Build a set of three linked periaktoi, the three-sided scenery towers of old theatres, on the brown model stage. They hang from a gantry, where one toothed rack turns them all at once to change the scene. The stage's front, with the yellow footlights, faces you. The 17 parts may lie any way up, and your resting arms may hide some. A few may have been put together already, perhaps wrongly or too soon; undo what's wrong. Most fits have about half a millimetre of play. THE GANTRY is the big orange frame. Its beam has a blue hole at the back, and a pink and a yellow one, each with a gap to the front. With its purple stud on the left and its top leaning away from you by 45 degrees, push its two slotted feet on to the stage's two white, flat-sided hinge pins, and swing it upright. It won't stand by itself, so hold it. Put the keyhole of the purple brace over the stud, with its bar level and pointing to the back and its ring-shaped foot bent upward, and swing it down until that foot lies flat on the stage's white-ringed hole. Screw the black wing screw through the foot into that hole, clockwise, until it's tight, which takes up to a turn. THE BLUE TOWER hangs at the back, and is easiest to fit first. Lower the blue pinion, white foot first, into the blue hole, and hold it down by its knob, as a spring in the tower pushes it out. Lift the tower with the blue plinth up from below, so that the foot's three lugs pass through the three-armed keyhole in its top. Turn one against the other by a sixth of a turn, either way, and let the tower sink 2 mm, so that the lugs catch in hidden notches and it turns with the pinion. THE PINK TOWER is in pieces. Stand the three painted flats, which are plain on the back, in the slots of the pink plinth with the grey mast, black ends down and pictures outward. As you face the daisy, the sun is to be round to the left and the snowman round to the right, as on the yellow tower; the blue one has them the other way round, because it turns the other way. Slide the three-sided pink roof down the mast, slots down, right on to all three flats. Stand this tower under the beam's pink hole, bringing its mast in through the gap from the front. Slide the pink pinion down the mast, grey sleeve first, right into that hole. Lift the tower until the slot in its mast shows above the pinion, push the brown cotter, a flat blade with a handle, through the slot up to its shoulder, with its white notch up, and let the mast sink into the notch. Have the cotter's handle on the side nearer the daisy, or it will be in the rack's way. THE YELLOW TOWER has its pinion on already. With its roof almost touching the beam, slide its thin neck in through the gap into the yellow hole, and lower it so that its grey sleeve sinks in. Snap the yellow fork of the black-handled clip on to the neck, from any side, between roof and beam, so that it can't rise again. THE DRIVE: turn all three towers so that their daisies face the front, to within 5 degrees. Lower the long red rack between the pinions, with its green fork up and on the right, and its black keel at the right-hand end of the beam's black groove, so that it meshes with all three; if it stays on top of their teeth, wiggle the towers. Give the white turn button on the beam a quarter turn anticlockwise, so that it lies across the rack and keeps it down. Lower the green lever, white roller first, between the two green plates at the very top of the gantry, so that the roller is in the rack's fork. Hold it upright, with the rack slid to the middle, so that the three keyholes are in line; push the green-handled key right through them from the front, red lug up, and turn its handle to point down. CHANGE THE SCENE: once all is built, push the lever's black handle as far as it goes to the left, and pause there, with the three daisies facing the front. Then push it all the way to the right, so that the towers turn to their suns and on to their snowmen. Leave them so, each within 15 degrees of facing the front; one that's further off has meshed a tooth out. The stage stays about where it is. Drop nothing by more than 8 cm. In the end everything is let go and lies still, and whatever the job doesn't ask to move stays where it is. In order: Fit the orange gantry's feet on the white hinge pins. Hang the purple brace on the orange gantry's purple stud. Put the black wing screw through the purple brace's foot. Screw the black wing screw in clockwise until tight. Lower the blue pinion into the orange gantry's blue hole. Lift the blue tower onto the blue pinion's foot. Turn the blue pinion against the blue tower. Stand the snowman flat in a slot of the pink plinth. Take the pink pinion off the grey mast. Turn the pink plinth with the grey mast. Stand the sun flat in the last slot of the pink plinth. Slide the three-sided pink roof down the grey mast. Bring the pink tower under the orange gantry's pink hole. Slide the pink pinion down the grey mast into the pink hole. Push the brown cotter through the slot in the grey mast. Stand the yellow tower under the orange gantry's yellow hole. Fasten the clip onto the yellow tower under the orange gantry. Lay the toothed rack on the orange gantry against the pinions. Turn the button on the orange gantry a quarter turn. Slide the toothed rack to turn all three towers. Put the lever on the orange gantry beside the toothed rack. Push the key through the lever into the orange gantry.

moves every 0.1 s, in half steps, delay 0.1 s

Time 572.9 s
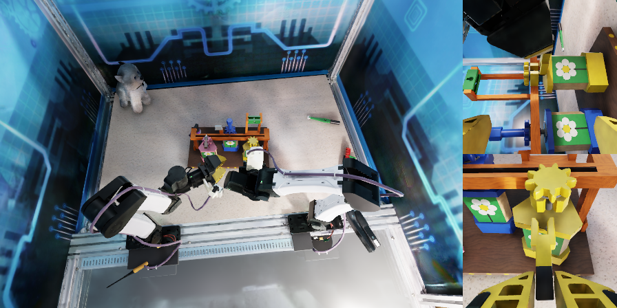C563 R512715348499556583600500502011 L488711344586507551496600493073

R503498512
R505498514
R508500519
R509500517
R507500513
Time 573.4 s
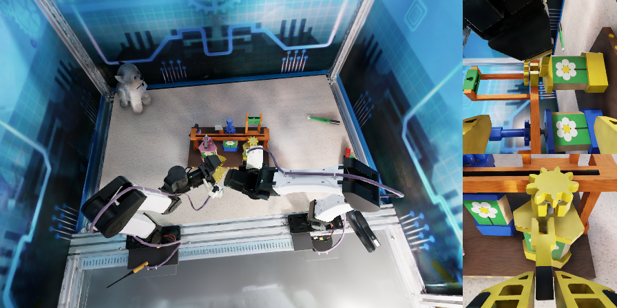C563 R512715350498556583600500502011 L488711344586507551496600493073

R503498508
R503500508
R503500506
R502500504
hold
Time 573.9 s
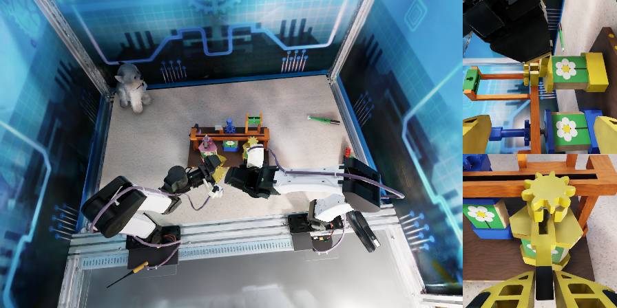C563 R512715351499556583600501501011 L488711344586507551496600493073

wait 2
R497498506
R495498510500498500490
R495498514
R495498514
R495498514
R497498514
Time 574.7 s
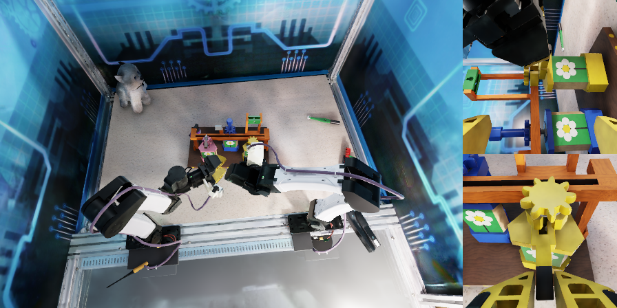C563 R513715353499556583600500501011 L488711344586507551496600493073

R497496514504500502490
R495498514
R495498514
R495498516
R496498518502502502490
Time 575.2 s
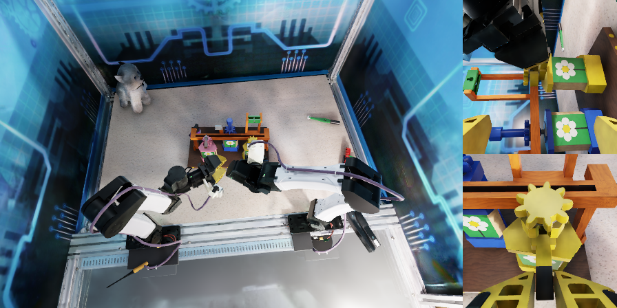C563 R513715355500556583600499501011 L488711344586507551496600493073

R498500520
R496500520
R496500520
R496500518
R497500516
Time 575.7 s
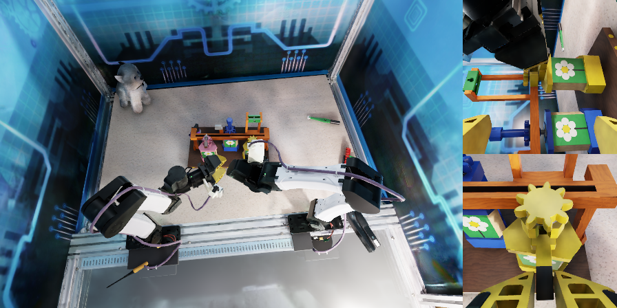C563 R514715355499556583600499501011 L488711344586507551496600493073

R496500518
R497500516
R497500516
R497500516
R497500516
R497500516
R497500516
R497500516
R497500516
R497500510
R498500504502500502490
R496498500
R497498494500500500490
R499500494
R499500494
R499498494
R499498494
R498498496
R500498496
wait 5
